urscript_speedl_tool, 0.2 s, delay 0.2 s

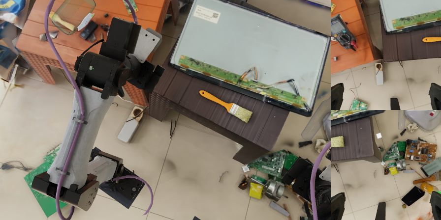R 348 745 29, 25 89 37, 82 1 -57, 90. L -61 740 312, 25 88 41, 84 1 -54, 90. Camera 1021, 0 97 25, 100 0 0

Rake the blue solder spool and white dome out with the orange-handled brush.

speedl(in_tool([0.000, 0.000, 0.000, 0.00, 0.00, 0.00]), a=5) # right
rq_move(0) # right
speedl(in_tool([0.085, 0.084, 0.209, -0.42, -0.30, 1.42]), a=5) # left
rq_move(49) # left
